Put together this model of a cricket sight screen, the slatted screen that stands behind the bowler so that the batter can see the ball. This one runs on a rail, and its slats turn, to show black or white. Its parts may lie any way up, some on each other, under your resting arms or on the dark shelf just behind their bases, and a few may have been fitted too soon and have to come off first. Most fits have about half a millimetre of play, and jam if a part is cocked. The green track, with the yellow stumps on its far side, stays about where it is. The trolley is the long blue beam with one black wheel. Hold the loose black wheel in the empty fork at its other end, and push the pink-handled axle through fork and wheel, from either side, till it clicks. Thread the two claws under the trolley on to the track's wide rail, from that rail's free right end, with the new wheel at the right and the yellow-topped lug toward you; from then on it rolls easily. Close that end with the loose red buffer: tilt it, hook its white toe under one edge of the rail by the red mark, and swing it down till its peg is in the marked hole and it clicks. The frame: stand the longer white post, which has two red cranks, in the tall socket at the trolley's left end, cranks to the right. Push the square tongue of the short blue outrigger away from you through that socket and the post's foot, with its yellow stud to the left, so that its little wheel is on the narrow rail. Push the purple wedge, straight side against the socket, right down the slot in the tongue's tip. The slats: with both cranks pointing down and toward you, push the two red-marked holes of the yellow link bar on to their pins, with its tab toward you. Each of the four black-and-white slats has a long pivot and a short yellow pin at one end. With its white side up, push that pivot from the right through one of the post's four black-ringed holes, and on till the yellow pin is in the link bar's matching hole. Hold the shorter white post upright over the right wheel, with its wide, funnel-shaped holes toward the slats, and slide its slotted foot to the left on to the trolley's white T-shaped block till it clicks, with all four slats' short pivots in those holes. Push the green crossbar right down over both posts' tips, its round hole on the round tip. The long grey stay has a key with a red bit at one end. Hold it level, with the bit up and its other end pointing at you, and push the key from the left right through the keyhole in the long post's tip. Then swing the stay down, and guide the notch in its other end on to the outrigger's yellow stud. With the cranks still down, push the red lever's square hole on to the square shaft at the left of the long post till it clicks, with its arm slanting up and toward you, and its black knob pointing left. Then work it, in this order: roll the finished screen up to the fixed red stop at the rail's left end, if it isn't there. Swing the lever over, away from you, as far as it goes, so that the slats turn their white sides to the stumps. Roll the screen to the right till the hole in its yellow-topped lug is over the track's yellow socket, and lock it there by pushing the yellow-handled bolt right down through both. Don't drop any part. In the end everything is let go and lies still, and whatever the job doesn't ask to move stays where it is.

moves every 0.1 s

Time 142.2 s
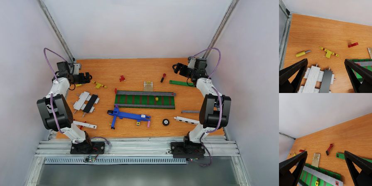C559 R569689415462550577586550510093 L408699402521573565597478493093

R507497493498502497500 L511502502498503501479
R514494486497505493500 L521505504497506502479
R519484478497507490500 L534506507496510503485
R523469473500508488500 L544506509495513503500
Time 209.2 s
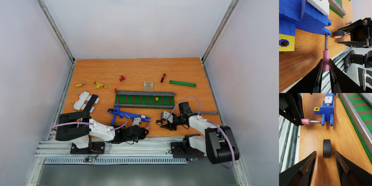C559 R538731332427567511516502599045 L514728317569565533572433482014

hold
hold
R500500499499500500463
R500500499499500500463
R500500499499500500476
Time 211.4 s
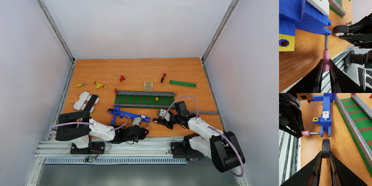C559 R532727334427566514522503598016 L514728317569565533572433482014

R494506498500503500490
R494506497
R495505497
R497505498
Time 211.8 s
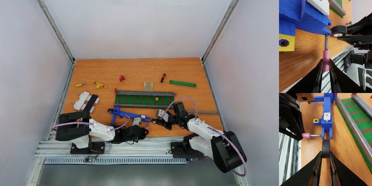C559 R530727333427566515522503597016 L514728317569565533572433482014

R500505499
R501505499
R501505499
R501505498
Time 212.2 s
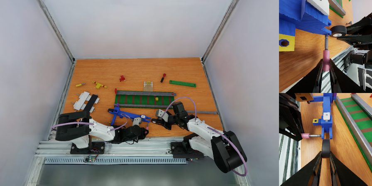C559 R530727333427566515523503597016 L514728317569565533572433482014

R501504498
hold
hold
hold
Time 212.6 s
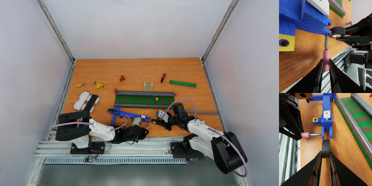C559 R530728333427566516524503597016 L514728317569565533572433482014

hold
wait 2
R500500502500499500490 L501501500
R500499504501498499490
R498499505 L502500500
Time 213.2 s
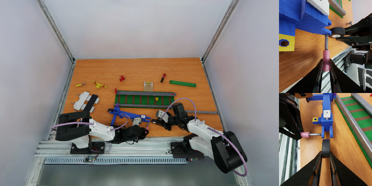C559 R530728333427566516524503597016 L514728317569565533572433482014

R496497506 L502499500
R495494507503498500490 L502499500
R493493508503498501490 L502499500
R492492510503499501490 L502499501
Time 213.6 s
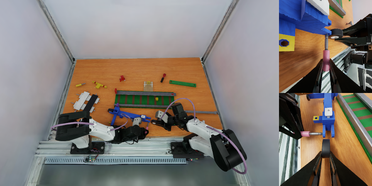C559 R530729332427567514523504597016 L514728317569565533572433482014

R492492511503500501490 L502499501
R490491512504500501490 L502499501
R489490513504501501490 L502499500
R487490514503501501490 L502499500
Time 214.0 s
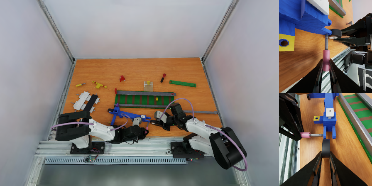C559 R528730332428568514522503598016 L514729317568565533572433482014

R486490514503501501490 L503499500
R485489515503501502490 L504497500
R484488515504501503490 L507493500500500497490
R486488515504501503490 L509490500501501496490
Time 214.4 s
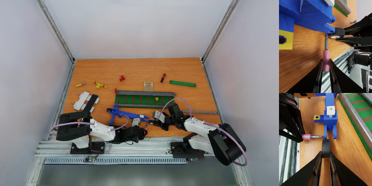C559 R526731332429569513521504598016 L512731317566568533575436483014

R486487515504501503490 L509490501501501495490
R486487515504500503490 L508490501501500496490
R486487514504500503490 L507491501501501496490
R485487513504499503490 L508491499500501496490
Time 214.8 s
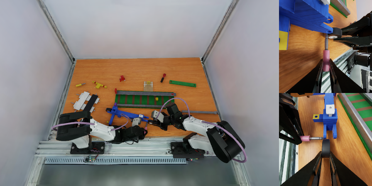C559 R524731333429570513522504597016 L512731317565568534575436484014

R486486512504499504490 L508491500500501496490
R487486512504499504490 L509491498500502496490
R488486511504498504490 L509491498500502495490
R488486510504498504490 L509491498500502495490
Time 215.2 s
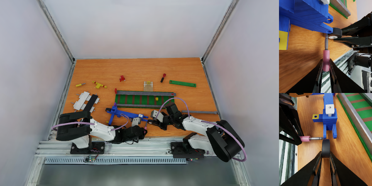C559 R524731333430570514523504597016 L512731318565568535575436484014

R488486510504498504490 L509491498500502496490
R489486510504498504490 L509491499500502496490
R489487509504498504490 L508491498500502496490
R490487508504498505490 L509491497500502496490
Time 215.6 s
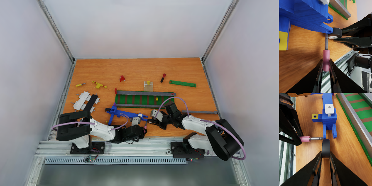C559 R524731334431571514523504597016 L512731319564568536576436485014

R491487506504498505490 L509492496500503496490
R491488505504498505490 L509492495500503496490
R491488505504498505490 L509492496500503496490
R491488505504498505490 L509492496500503496490
R491488505504498505490 L508492496500503496490
R491488505504497506490 L508492496500503496490
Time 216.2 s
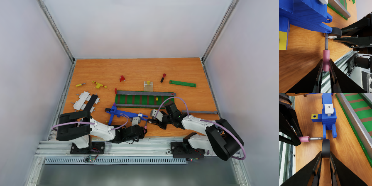C559 R524731335431571515524503597016 L512730319564567536575436485014

R490487504504497506490 L508493496500503496490
R490487504504497506490 L508493496500503496490
R490487504504497506490 L508493496500503496490
R490487504504497506490 L507493496500503496490
R490487504504497506490 L507493496500503496490
R490487504504497506490 L507493496500503496490
R490487504504497506490 L507493496500503496490
R490487504504497506490 L507493496500503496490
R494488503503497506490 L508493496500503496490
R498489502503496505490 L507493496500503496490
R501489501503496505490 L507493496500503496490
R504489499503496505490 L506494496500502497490
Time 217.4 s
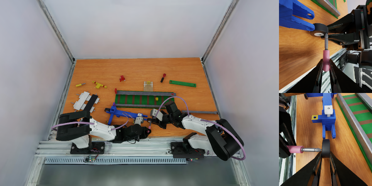C559 R523729335429569514522503597016 L519723317575559532566427480014

R509493498502497503490 L485514501500497507490
R513497496 L473531501499495514490
R511500494 L472534500499495515490
R512503492 L471534500499495515490
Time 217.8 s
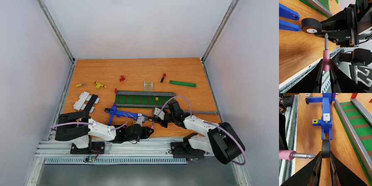C559 R524727337426566516521500598016 L521720315578555531562425479013

R513505490497498499490 L470534502499494515490
R513506491497499499490 L470534503499494515490
R515507492497500498490 L470534504499494515490
R515507492497500498490 L469534504499494515490
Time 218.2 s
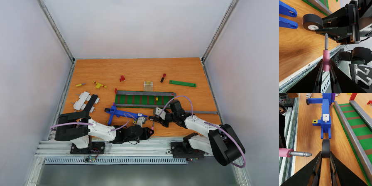C559 R526726337426565517521499598016 L522720314578555530562425478014

R514508491497501498490 L469534504499493515490
R512508490496500498490 L469534504499493515490
R509509488496499498490 L469534505499493515490
R509511488495499497490 L468534507499492515490
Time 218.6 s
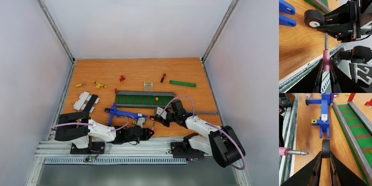C559 R527725338425564518522498598016 L522720313578555529562425478014

R509511488495500497490 L468534508499492515490
R509511489495500497490 L470532508499493515490
R508510490495500498490 L476526506499495513490
R506508491496500498490 L483518504500497510490
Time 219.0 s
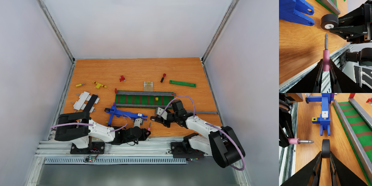C559 R528726337426565517522499598016 L517725314573561532568429481014

R504507492497500499490 L489512502500498507490
R501504495 L493508501500499504490
R500501498 L496504501
hold
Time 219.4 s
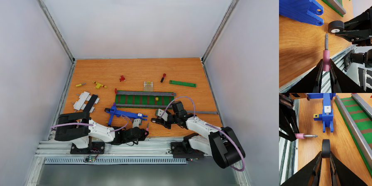C559 R530728335427567515522502598016 L514728315568565534572433483014

hold
L502499499
L502499499
L502499499
L502499500
L502499500
L502499499
L502499499
L502499499
L502499500
hold
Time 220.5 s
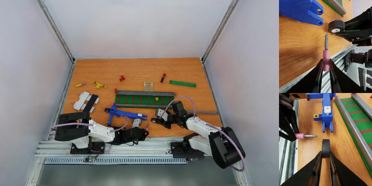C559 R529728335427567515522501598016 L514728315568565534572433483014

hold
hold
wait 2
R497500502500499501490 L496501502
R494499504501498502490 L493501504500499501490
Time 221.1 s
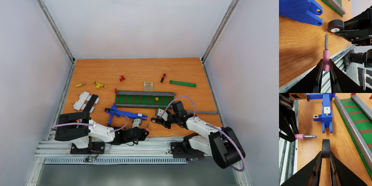C559 R529728335427566516522501598016 L514728315569564533572433482014

R492500505501498502490 L490502504500498501490
R491500505501498502490 L487501505
R492499504 L490498505
R492498504 L491496505
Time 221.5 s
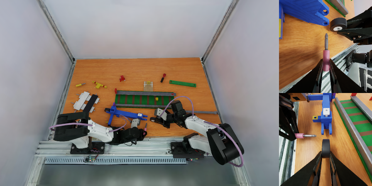C559 R528728336426565515521501598016 L511729315568565534573433483014

R492499505 L492495505
R491500503499498500490 L492497507500498500490
R490500502 L494498510
R491498503 L496498510
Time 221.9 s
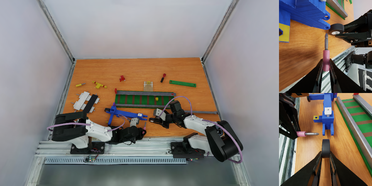C559 R526729335425565513519503598016 L510729317568565535573433485014

R492496506 L497499506
R495496507 L498499502
R496496507 L498499501
R497496507 L498499501
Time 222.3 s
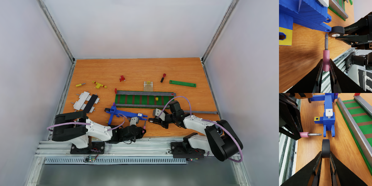C559 R525729335425565512519503598016 L510729318567565535573433485014

R497496507 L498498501
R498497507 L498499501
R499499504 L498499501
R500501502 L498500501
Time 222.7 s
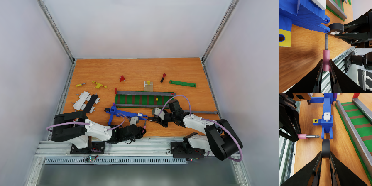C559 R524728337425565513519502598016 L510728318568564535572432484014

L497502500
L497502500
L498502499
hold
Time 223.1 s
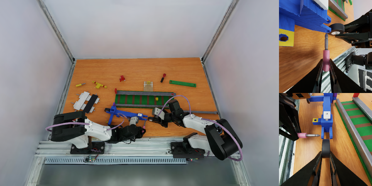C559 R524728337425565514519501598016 L509728318567565535573433484014

hold
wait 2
R500499502500500501490 L502499500
R500499503501500502490 L503499501501499500490
R499499503 L503499502
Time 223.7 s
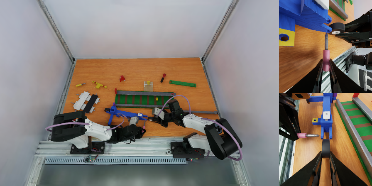C559 R524728337425565514519501598016 L509728318567565535573433485014

R498498502 L503499503
R497499500 L503499505
R497499500 L504499505
R497499500 L504499506
